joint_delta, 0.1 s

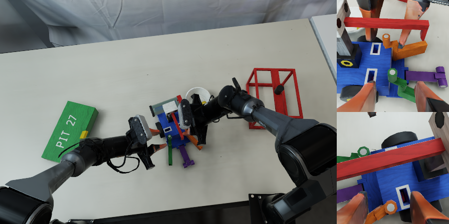R joints 21 103 -54 50 44 -103, 281 -64 84, 3 55 -83, 100 -4 1, 36. L joints -19 95 -33 78 -39 -44, 241 23 106, 22 -78 -59, -96 -28 0, 36. Camera 9 -5 867, 39 -1 -92, -12 -99 -4

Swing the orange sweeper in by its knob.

R499503503503499493499 L500500500500500500501
